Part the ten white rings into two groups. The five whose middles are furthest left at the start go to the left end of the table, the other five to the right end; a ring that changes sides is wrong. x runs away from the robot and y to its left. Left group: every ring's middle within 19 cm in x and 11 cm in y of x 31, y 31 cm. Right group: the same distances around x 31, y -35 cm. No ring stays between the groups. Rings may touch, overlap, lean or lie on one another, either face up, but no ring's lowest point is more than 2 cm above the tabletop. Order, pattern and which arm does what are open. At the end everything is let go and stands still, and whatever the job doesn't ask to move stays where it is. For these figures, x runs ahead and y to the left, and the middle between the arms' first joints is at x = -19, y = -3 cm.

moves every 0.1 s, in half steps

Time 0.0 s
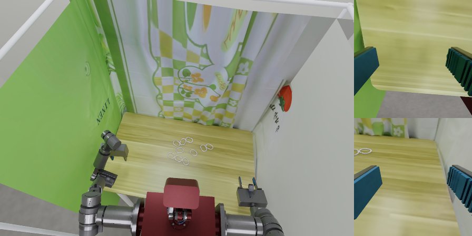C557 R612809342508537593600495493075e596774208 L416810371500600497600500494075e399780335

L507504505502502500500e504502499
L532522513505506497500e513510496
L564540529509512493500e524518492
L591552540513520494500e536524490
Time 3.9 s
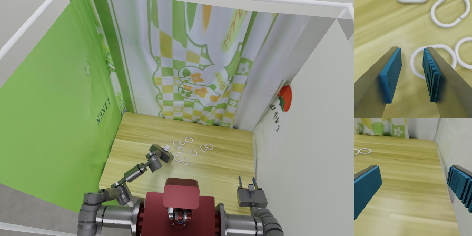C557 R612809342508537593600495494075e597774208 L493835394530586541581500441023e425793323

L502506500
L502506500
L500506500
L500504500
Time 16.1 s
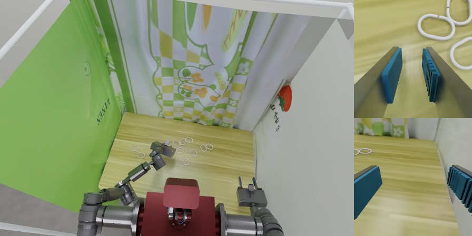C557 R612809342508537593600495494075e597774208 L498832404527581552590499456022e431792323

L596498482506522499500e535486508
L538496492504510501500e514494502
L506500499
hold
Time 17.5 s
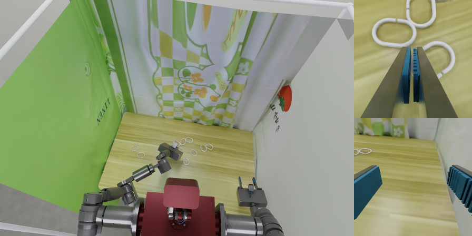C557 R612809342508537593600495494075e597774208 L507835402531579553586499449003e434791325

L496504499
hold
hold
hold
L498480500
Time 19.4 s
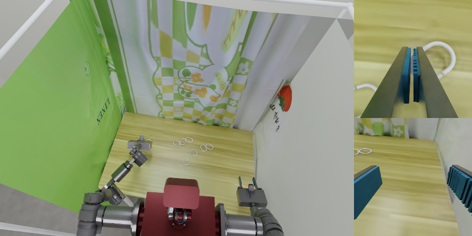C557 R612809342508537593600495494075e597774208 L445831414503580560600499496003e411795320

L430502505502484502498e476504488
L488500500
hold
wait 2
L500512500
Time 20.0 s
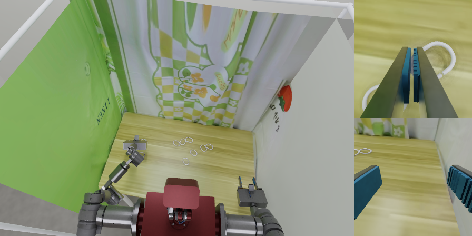C557 R612809342508537593600495494075e597774208 L440832414500580561600500500003e408796318

L500524500
L500526498
L500512500500500500520
L500502500500500500520
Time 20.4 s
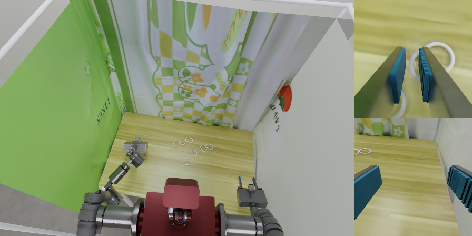C557 R612809342508537593600495494075e597774208 L440835414500580561600500500018e408796317

L502480500500500500508
L504460501
L522444502
L536434502
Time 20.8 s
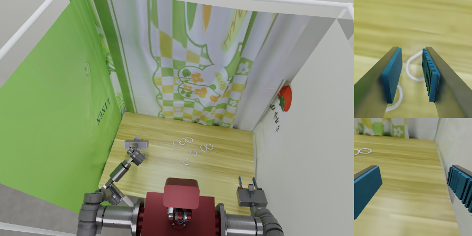C557 R612809342508537593600495494075e597774208 L443827414500580560600500500022e410795321

L524458502
L506490501
hold
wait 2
L515504505500504498500e504498503
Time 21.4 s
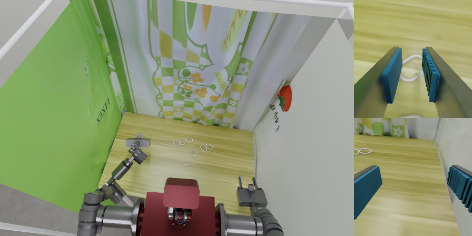C557 R612809342508537593600495494075e597774208 L446823414501579561600500499022e413793323

L560512514500516498500e519496509
L614520523502530498500e537490518
L654526524505540497500e551484525
L679524520505548497500e558478528
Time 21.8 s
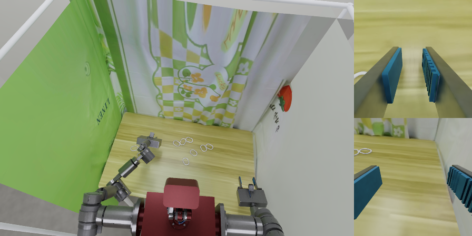C557 R612809342508537593600495494075e597774208 L472828419517578560597499475022e421791327

L687520511507550497500e564472531
L681510500509546495500e560470526
L653506493509538495500e553472521
L615502493509530497500e542476515
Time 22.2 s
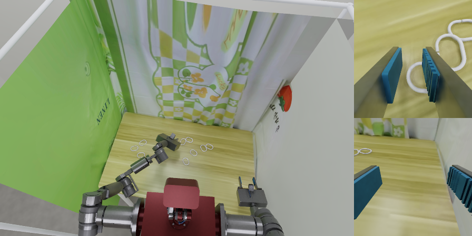C557 R612809342508537593600495494075e597774208 L508831419537574556584499445022e432785332

L568500493506518499500e525486508
L525498496502506498500e508494503
L504498499
hold
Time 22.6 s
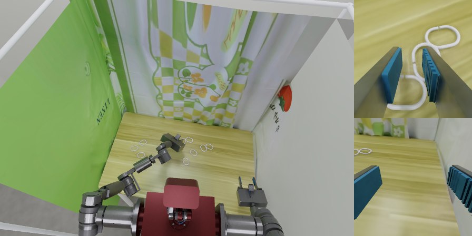C557 R612809342508537593600495494075e597774208 L514831418541573555580500440022e435784333

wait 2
L504512501
L506524501
L506526501
L502516498
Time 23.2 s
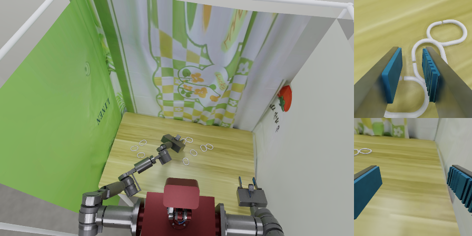C557 R612809342508537593600495494075e597774208 L515835418541573555580500440022e436784333

L500504498500500500478e493496507
L500500500500500500478e492494509
hold
hold
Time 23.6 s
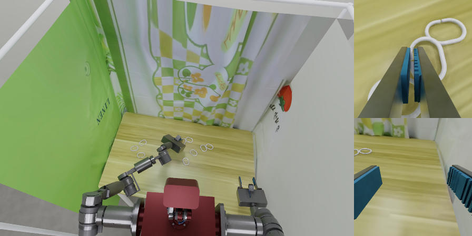C557 R612809342508537593600495494075e597774208 L515835418541573555580500440004e435783334

hold
L500480500
L496460501
L479444507
L464434510
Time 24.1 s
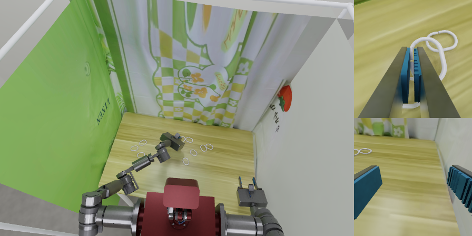C557 R612809342508537593600495494075e597774208 L512826419541573555580499440004e433782335

L479462507
L496492501
hold
hold
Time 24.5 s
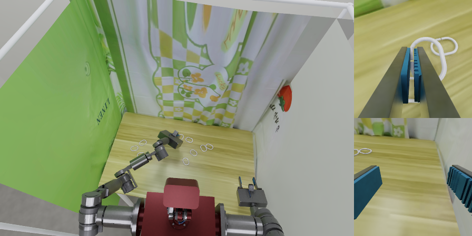C557 R612809342508537593600495494075e597774208 L510822420541572555580499441004e431781337

hold
L465508516498488500497e490504498
L375524556496462499497e465516490
L273540586496434501497e436526481
L217540582500420502497e423528473
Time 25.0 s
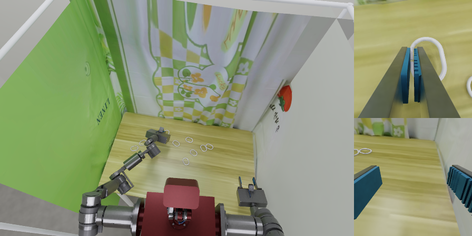C557 R612809342508537593600495494075e597774208 L476828432520574564596498472004e422785334

L227526556504428503497e428524472
L315512528504452503497e453514480
L426504508502480502497e481504493
L488500500
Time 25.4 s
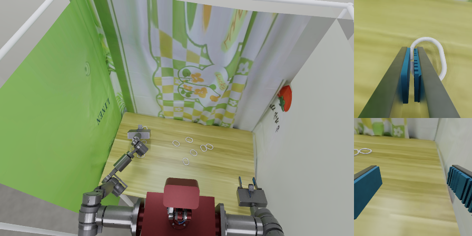C557 R612809342508537593600495494075e597774208 L444831438499573569600500502004e413788331

hold
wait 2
L500512500
L500524500
L500524500
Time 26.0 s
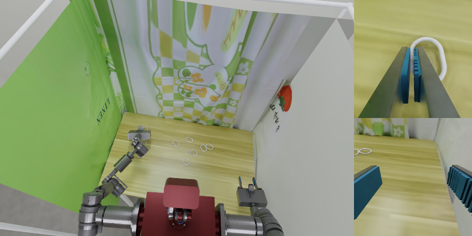C557 R612809342508537593600495494075e597774208 L444833438499573569600500502004e413788330

L500510500500500500519
L500500500500500500519
L502480500500500500508
L504462499
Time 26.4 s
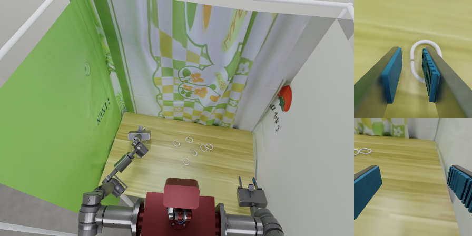C557 R612809342508537593600495494075e597774208 L444833437499573568600500502022e414788330

L521444493
L535434488
L523458494
L506490499
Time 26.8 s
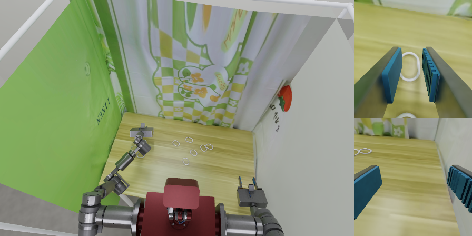C557 R612809342508537593600495494075e597774208 L450822436500573569600499501022e416786332

hold
hold
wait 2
L531506495498512500500e506500501
L612522474494538501500e522498504
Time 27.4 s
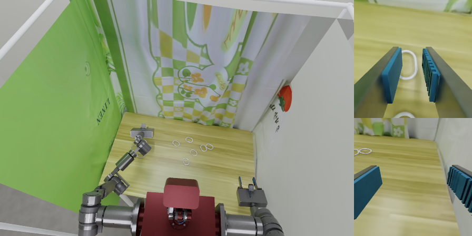C557 R612809342508537593600495494075e597774208 L451823436501573568600500498022e416786332

L694536445491562503500e539494507
L722536422492572501500e547492508
L699526414494566499500e544492505
L628514438498542500500e530496503
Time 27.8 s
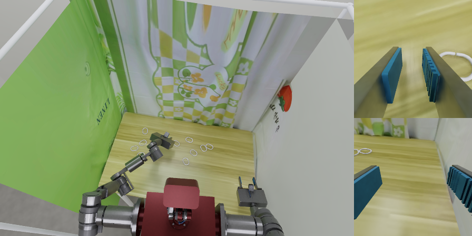C557 R612809342508537593600495494075e597774208 L494830421531577556587500451022e425785334

L547504475500516500500e512498500
L509500495
hold
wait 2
L500510500
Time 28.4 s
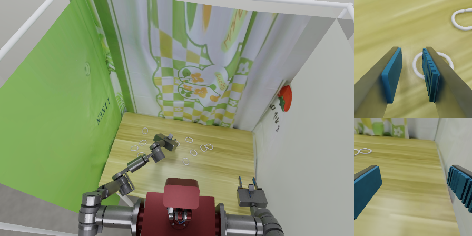C557 R612809342508537593600495494075e597774208 L501831417536577553583500444022e427785334

L500524498
L503528496
L502516498
L502504500500500500478
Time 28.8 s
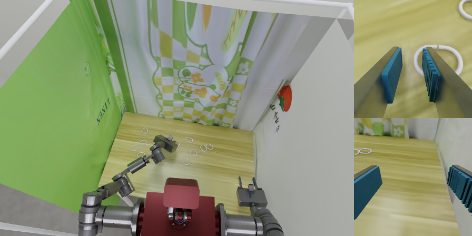C557 R612809342508537593600495494075e597774208 L500835417535577553583500444014e427786333

L500500500500500500478
hold
hold
hold
L498480500
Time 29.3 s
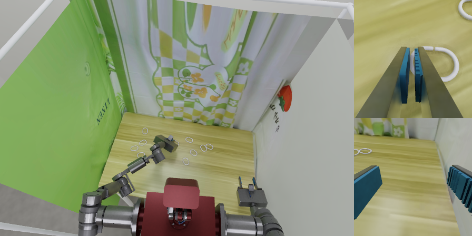C557 R612809342508537593600495494075e597774208 L501835417535577553583500444005e427786333

L496460501
L479444505
L464434506
L477462502
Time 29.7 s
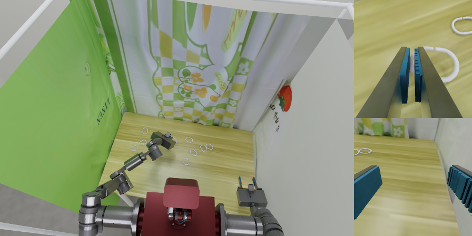C557 R612809342508537593600495494075e597774208 L496823418535577553583500445005e424783335

L494492501
hold
hold
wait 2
L463506512498488498496e489508492
